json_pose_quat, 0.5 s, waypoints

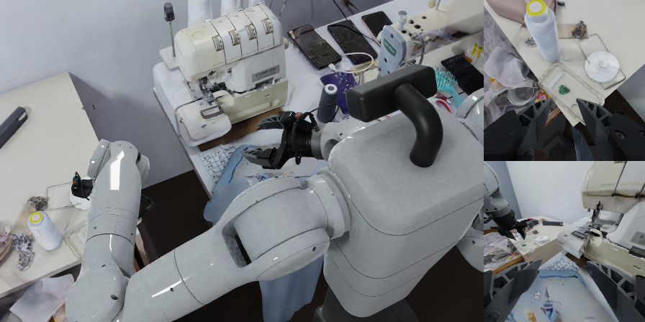R 361 54 121, 69 61 -40, 66 -75 0, 78. L 382 419 2, 19 25 -95, 79 -62 0, 42. Camera -357 428 1178, 52 -25 -81, -43 -90 0
{"right": {"position": [0.361, 0.054, 0.121], "rotation": [0.194, -0.784, -0.294, -0.511], "gripper": 0.078}, "left": {"position": [0.382, 0.419, 0.002], "rotation": [0.069, -0.888, -0.432, -0.143], "gripper": 0.042}}

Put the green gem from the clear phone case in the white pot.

{"right": {"rotation": [0.195, -0.784, -0.295, -0.511], "gripper": 0.079}, "left": {"position": [0.393, 0.433, -0.056], "rotation": [0.060, -0.889, -0.436, -0.123]}}
